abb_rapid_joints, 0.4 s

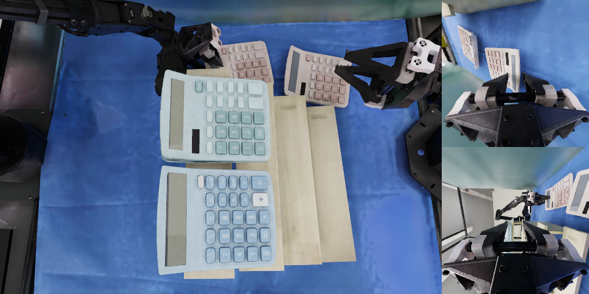R joints -26 -27 80 -5 -52 93, 112 -186 213, 36 93 2, 1 2 -100, 38. L joints 36 18 28 -58 26 167, 210 55 28, -2 -56 -83, -15 82 -55, 36. Camera -142 5 680, 24 4 -97, 1 -100 -4
T_ROB_R: MoveAbsJ [-26.4,-27.2,80.2,-4.8,-52.3,92.8], vmax, fine, tool0;
T_ROB_R: g_MoveTo 38.2;
T_ROB_L: MoveAbsJ [36.2,18.5,28.0,-57.8,25.5,167.2], vmax, fine, tool0;
T_ROB_L: g_MoveTo 35.8;

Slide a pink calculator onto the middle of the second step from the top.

T_ROB_R: g_MoveTo 38.0;
T_ROB_L: MoveAbsJ [36.1,18.5,28.0,-57.6,25.5,167.2], vmax, fine, tool0;
T_ROB_L: g_MoveTo 0.0;
